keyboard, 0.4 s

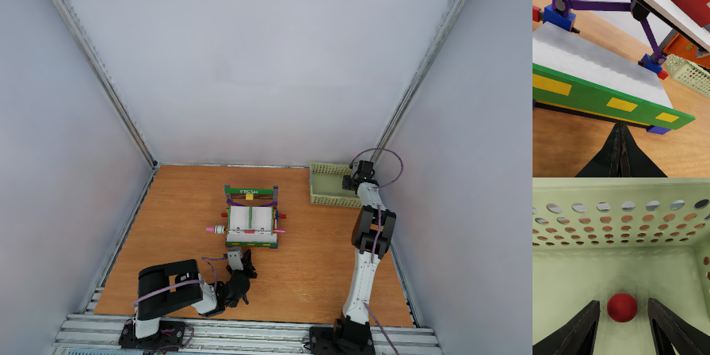R 413 860 671, 9 76 65, 99 0 -14, 42. L -64 846 316, 27 25 93, 87 -48 -12, 0. Camera 895, 0 77 63, 100 0 0

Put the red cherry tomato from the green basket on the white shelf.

R> r1
